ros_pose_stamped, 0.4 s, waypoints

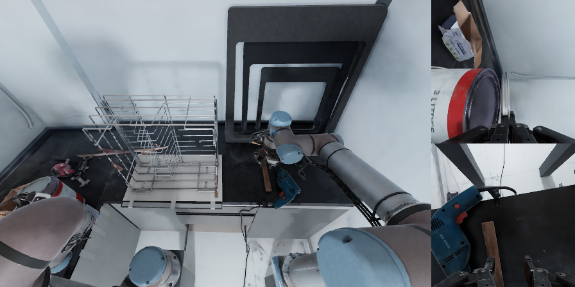R 430 -148 184, 0 0 -100, 17 99 0, 40. L 217 839 266, 74 61 -28, 22 18 96, 3. Camera -78 72 945, 65 3 -76, 3 -100 -2
right_pose: {position: {x: 0.4301, y: -0.1479, z: 0.1836}, orientation: {x: -0.084, y: -0.996, z: 0.002, w: 0.000}}
right_gripper: {position: 0.0399}
left_pose: {position: {x: 0.2165, y: 0.8394, z: 0.2659}, orientation: {x: 0.342, y: 0.724, z: 0.541, w: 0.256}}
left_gripper: {position: 0.0027}

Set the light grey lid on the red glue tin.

right_pose: {position: {x: 0.4294, y: -0.1478, z: 0.1828}, orientation: {x: -0.084, y: -0.996, z: 0.002, w: 0.000}}
right_gripper: {position: 0.0398}
left_pose: {position: {x: 0.2146, y: 0.8354, z: 0.2459}, orientation: {x: 0.323, y: 0.685, z: 0.591, w: 0.280}}
left_gripper: {position: 0.0000}
